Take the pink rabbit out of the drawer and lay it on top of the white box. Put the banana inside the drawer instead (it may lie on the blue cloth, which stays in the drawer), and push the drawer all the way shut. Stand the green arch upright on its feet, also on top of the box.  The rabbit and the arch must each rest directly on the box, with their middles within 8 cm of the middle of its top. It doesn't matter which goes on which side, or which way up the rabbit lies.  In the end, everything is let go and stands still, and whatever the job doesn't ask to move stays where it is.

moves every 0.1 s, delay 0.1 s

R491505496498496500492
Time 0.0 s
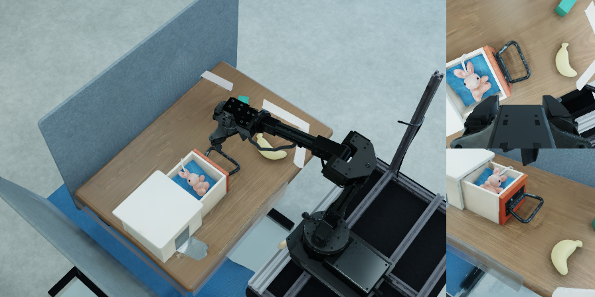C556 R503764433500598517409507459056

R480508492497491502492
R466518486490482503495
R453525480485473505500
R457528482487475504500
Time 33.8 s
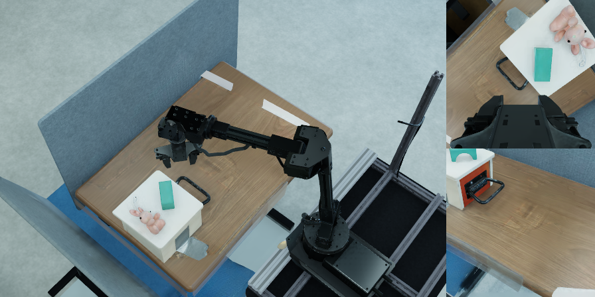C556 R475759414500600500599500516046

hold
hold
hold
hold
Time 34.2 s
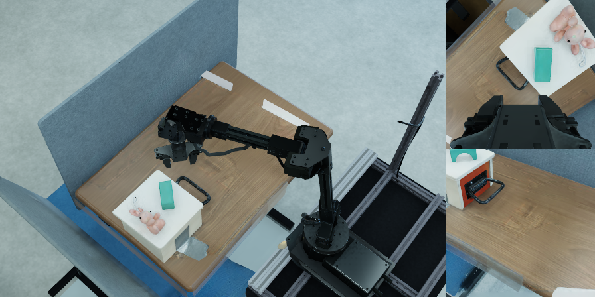C556 R475759414500600500599500516046

hold
hold
hold
hold
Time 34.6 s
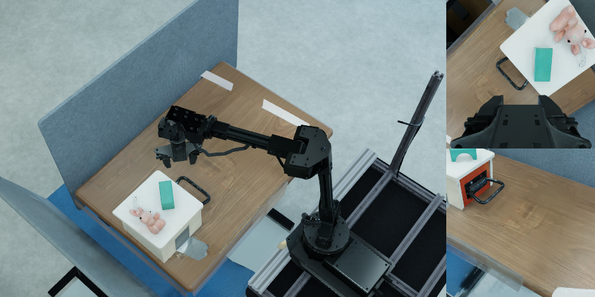C556 R475759414500600500599500516046

done
